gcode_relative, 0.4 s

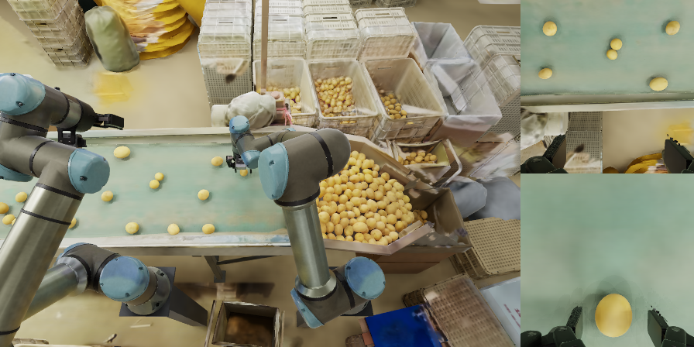R 526 29 32, 0 0 -100, 0 100 0, 62. L 374 399 508, 51 0 -86, 2 100 1, 88. Camera -177 -37 1145, 52 -1 -85, 0 -100 1

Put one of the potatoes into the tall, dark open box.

T1 G91 G1 X-0.5 Y-0.1 Z-4.7 A0.0 B0.0 C0.0 S62.6
